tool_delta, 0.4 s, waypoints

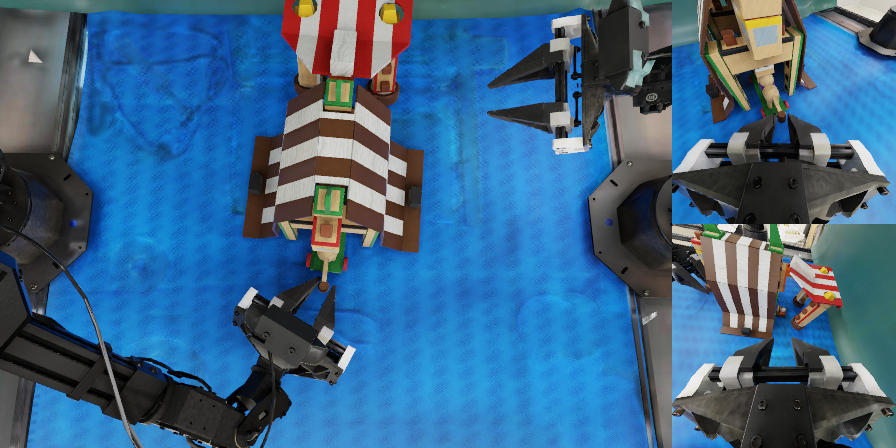R 211 539 275, -86 50 9, 1 -16 99, 29. L -18 631 39, 44 50 75, 86 -1 -50, 14. Camera 678, 0 98 20, 100 0 0

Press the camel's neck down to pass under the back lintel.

R470494509507495510501 L495499503500500500497
